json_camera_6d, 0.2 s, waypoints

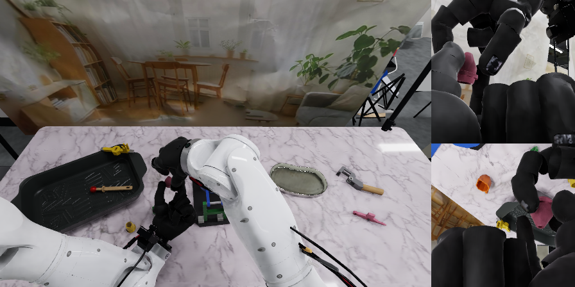R -114 90 597, -27 78 56, 50 61 -61, 35, tips -22 -125 188, -6 -175 198, -24 -135 99, -2 -129 88, 10 -129 84. L -116 97 595, -29 -96 -3, 88 -28 37, 20, tips -11 140 196, 0 163 185, -23 135 90, -9 132 79, 7 126 76. Camera 705, 1 -68 -73
{"right": {"position": [-0.114, 0.090, 0.597], "rotation": [0.824, -0.114, 0.556, 0.498, 0.615, -0.611], "gripper": 0.035, "thumb": [-0.022, -0.125, 0.188], "index": [-0.006, -0.175, 0.198], "middle": [-0.024, -0.135, 0.099], "ring": [-0.002, -0.129, 0.088], "little": [0.010, -0.129, 0.084]}, "left": {"position": [-0.116, 0.097, 0.595], "rotation": [0.363, -0.087, -0.928, 0.884, -0.282, 0.372], "gripper": 0.020, "thumb": [-0.011, 0.140, 0.196], "index": [0.000, 0.163, 0.185], "middle": [-0.023, 0.135, 0.090], "ring": [-0.009, 0.132, 0.079], "little": [0.007, 0.126, 0.076]}}

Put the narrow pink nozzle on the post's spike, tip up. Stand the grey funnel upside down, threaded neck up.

{"right": {"position": [-0.116, 0.096, 0.600], "rotation": [0.831, -0.114, 0.544, 0.487, 0.620, -0.615], "gripper": 0.026, "thumb": [-0.019, -0.128, 0.187], "index": [-0.004, -0.171, 0.196], "middle": [-0.024, -0.135, 0.099], "ring": [-0.002, -0.129, 0.088], "little": [0.010, -0.129, 0.084]}, "left": {"position": [-0.116, 0.096, 0.595], "rotation": [0.358, -0.087, -0.930, 0.885, -0.287, 0.367], "gripper": 0.002, "thumb": [-0.012, 0.140, 0.197], "index": [0.000, 0.164, 0.186], "middle": [-0.023, 0.135, 0.090], "ring": [-0.009, 0.132, 0.079], "little": [0.007, 0.126, 0.076]}}
